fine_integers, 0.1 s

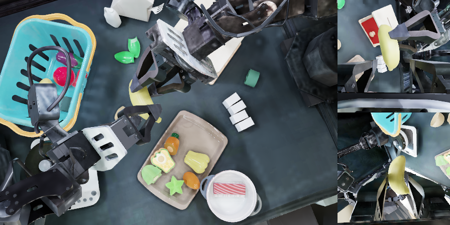R 22 5 265, -10 84 -54, -30 -54 -79, 27. L -25 16 274, 39 -75 -54, -5 -60 80, 55. Camera -104 3 707, 16 -6 -99, -32 -95 0
2171,493,26519,-21388,2666,2794,2748,-2479,1612,27411,21720,1687,4689,5506

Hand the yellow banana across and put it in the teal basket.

2171,491,26513,-21389,2657,2789,0,-1952,616,27208,21648,1876,4665,5408
